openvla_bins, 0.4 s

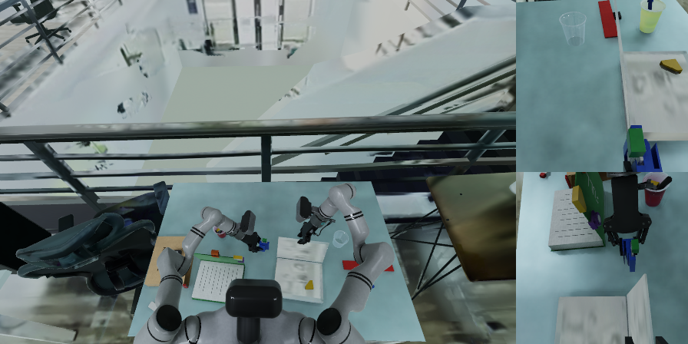R 180 278 1036, -33 66 68, 14 -68 72, 29. L 11 341 1139, 62 55 56, -14 78 -61, 22. Camera 1233, -3 -62 -78

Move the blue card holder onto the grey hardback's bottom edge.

148 124 132 122 129 126 118 136 132 126 128 128 128 0
